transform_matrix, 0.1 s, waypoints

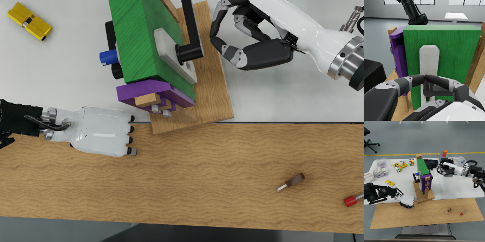R 459 -59 293, -33 93 -16, 94 33 0, 0, tips -4 127 200, -4 148 204, -13 120 143, -34 125 144, -52 130 146. L 295 143 15, -25 -2 -97, 3 -100 1, 17, tips 11 117 205, 12 155 209, 20 119 144, 41 125 145, 59 131 146. Camera 317 -162 859, 6 22 -97, 12 -97 -21
right matrix: -0.053 0.943 -0.328 0.459 0.155 0.332 0.930 -0.059 0.986 -0.001 -0.164 0.293; gripper: 0.000; thumb: -0.004 0.127 0.200; index: -0.004 0.148 0.204; middle: -0.013 0.120 0.143; ring: -0.034 0.125 0.144; little: -0.052 0.130 0.146
left matrix: 0.969 0.026 -0.247 0.295 0.022 -1.000 -0.018 0.143 -0.248 0.012 -0.969 0.015; gripper: 0.017; thumb: 0.011 0.117 0.205; index: 0.012 0.155 0.209; middle: 0.020 0.119 0.144; ring: 0.041 0.125 0.145; little: 0.059 0.131 0.146

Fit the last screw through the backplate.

right matrix: 0.020 0.952 -0.304 0.433 0.099 0.301 0.948 -0.059 0.995 -0.049 -0.088 0.277; gripper: 0.027; thumb: -0.004 0.117 0.203; index: -0.004 0.156 0.208
left matrix: 0.969 0.027 -0.245 0.293 0.023 -1.000 -0.017 0.144 -0.245 0.011 -0.969 0.036; gripper: 0.000; thumb: 0.011 0.116 0.205
